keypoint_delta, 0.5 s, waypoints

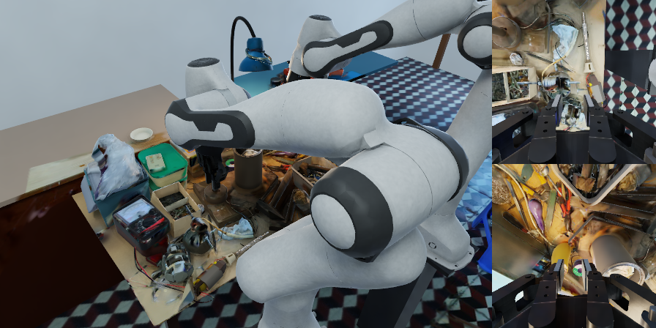R 147 641 1126, -23 97 4, -23 -2 -97, 23. L -88 627 727, 0 100 1, 57 1 -82, 26. Camera 931, 0 62 79, 100 0 0

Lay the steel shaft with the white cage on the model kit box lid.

R565478498508501499513502498 L500500500497500504503500496
